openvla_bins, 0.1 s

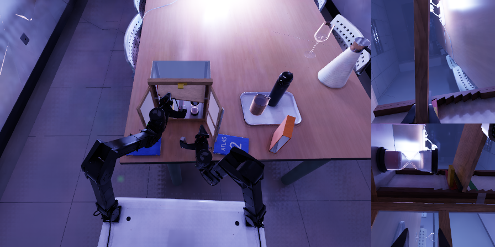R 76 25 967, 2 -86 51, -2 -51 -86, 24. L -80 -132 953, 19 -83 52, -18 49 85, 9. Camera 962, -2 -51 -86

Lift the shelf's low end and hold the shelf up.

128 128 128 128 128 128 69 128 128 128 128 128 128 0
